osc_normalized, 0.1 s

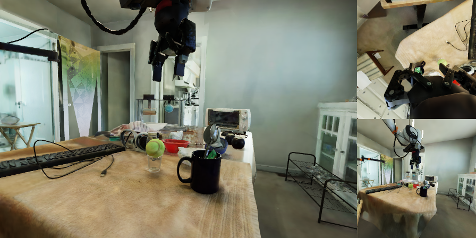R 471 -16 288, -8 -3 -100, 8 100 -3, 88. Camera 244 -309 233, 67 74 -9, 74 -67 4

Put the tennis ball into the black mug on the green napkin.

[0.029, 0.051, -0.042, 0.003, -0.004, 0.004, -0.99]
